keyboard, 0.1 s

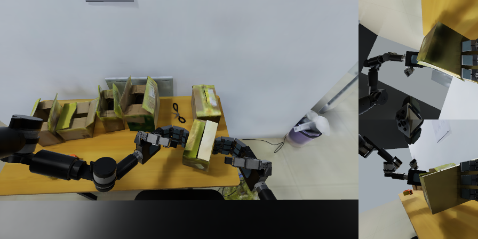R 172 632 273, -98 -20 -8, 21 -79 -57, 114, tips -109 -42 144, -160 -171 124, -133 -189 119, -107 -210 115. L -4 628 325, 86 -21 -46, 40 84 36, 114, tips -110 43 144, -159 171 122, -132 190 117, -107 211 113. Base. Head 0 54. Camera 855, 0 81 58, 100 0 0

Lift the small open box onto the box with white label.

R> d1 r6 w1 x1 ring 0 0 -1 L> d1 r6
